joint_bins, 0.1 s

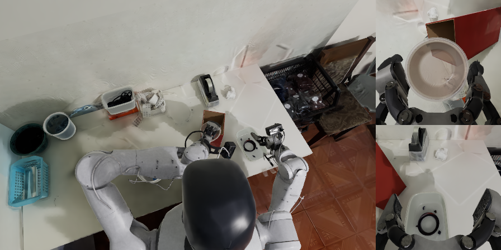R joints -87 -76 122 -127 -50 -28 60, 455 -352 188, 93 24 -28, 26 -97 1, 120. L joints 139 68 -164 -120 35 -2 -53, 414 -82 286, 67 -45 -59, -51 30 -81, 95. Camera 42 48 1188, 42 -3 -91, -9 -100 -1

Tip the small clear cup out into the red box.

128 128 128 128 128 128 128 255 127 124 131 125 109 135 137 196
